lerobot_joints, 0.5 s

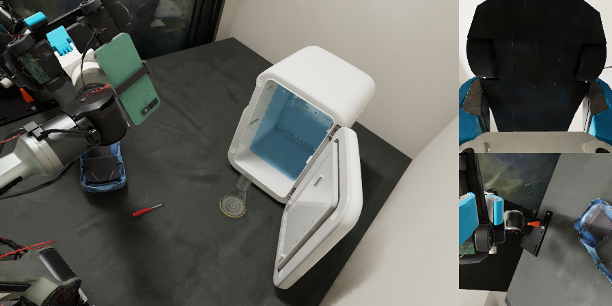R joints 2 56 -63 70 67 127, 128 -32 389, 4 95 -32, 47 -30 -83, 79. L joints 28 56 -23 42 -64 -148, 112 6 370, 10 -92 38, 45 -30 -84, 129. Camera 14 -653 786, 52 50 -69, 83 -50 27
{"right_j1.pos": 2.1, "right_j2.pos": 56.1, "right_j3.pos": -63.2, "right_j4.pos": 70.2, "right_j5.pos": 66.9, "right_j6.pos": 126.8, "right_grip.pos": 51, "left_j1.pos": 28.0, "left_j2.pos": 56.0, "left_j3.pos": -23.5, "left_j4.pos": 41.7, "left_j5.pos": -63.9, "left_j6.pos": -148.2, "left_grip.pos": 82}

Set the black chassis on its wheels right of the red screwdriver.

{"right_j1.pos": 2.1, "right_j2.pos": 56.2, "right_j3.pos": -63.5, "right_j4.pos": 70.8, "right_j5.pos": 64.5, "right_j6.pos": 127.7, "right_grip.pos": 50, "left_j1.pos": 28.0, "left_j2.pos": 56.0, "left_j3.pos": -23.5, "left_j4.pos": 41.8, "left_j5.pos": -63.9, "left_j6.pos": -148.2, "left_grip.pos": 57}
